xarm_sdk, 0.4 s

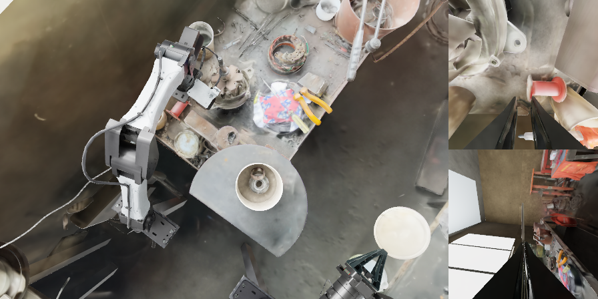R 309 -270 315, 99 -13 8, 7 -10 -99, 3. L 392 349 80, -5 -1 -100, -99 -10 5, 23. Camera 240 96 982, 8 6 -99, 59 -81 0
right.set_servo_cartesian([309.4, -270.5, 314.9, -85.2, -4.9, -97.8])
right.set_gripper_position(26)
left.set_servo_cartesian([392.1, 348.9, 80.0, 177.2, -0.1, -84.3])
left.set_gripper_position(203)

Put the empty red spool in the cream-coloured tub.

right.set_servo_cartesian([309.7, -270.4, 314.7, -85.2, -4.9, -97.7])
right.set_gripper_position(0)
left.set_servo_cartesian([377.1, 350.9, 75.2, 179.0, -0.4, -84.9])
left.set_gripper_position(213)
